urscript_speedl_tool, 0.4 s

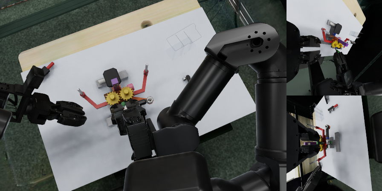R -55 870 219, -20 83 52, -95 -4 -31, 13. L -190 880 189, 78 62 -2, 38 -51 -77, 14. Camera 1046, 1 96 28, 100 -1 0

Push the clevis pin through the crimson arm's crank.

speedl(in_tool([0.008, 0.000, 0.012, 0.00, 0.00, 0.00]), a=5) # right
rq_move(255) # right
speedl(in_tool([0.000, 0.000, 0.000, 0.00, 0.00, 0.00]), a=5) # left
rq_move(207) # left
